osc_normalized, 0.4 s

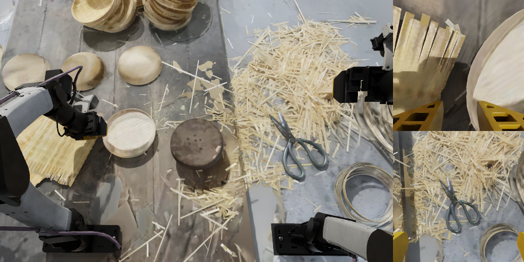R 279 -350 321, 49 1 -87, 1 -100 -1, 94. L 298 304 41, 1 -27 -96, 9 -96 27, 28. Camera -23 -14 801, 40 2 -92, 0 -100 -2

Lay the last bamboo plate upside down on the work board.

[0.000, 0.000, 0.000, 0.000, 0.000, 0.000, -1.00, -0.002, -0.006, -0.055, -0.004, 0.011, 0.006, 0.42]
